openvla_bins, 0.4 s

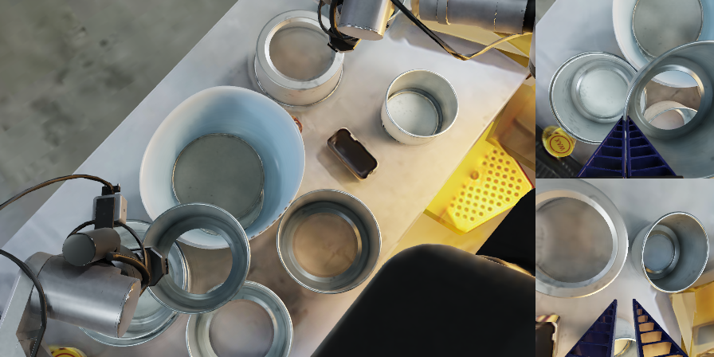R 162 -281 1028, 1 -10 99, 60 -79 -9, 21. L -204 134 868, 2 -1 100, 99 -11 -2, 4. Camera 1087, 0 -23 -97

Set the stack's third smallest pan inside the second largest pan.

128 128 128 128 128 128 55 48 148 129 128 128 128 0
